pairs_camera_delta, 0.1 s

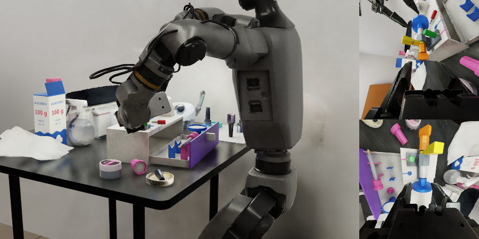R -82 -62 1137, -33 93 18, -90 -37 25, 42. L -127 -7 1015, -23 5 97, 34 94 4, 46. Camera 340, 1 -98 -21

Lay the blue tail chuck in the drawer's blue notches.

R: position x=-2 y=+4 z=+2 rotation rx=-0.1 ry=+0.0 rz=-0.1 grip=+1 | L: position x=-2 y=+0 z=+6 rotation rx=+0.1 ry=-0.4 rz=-0.4 grip=+1
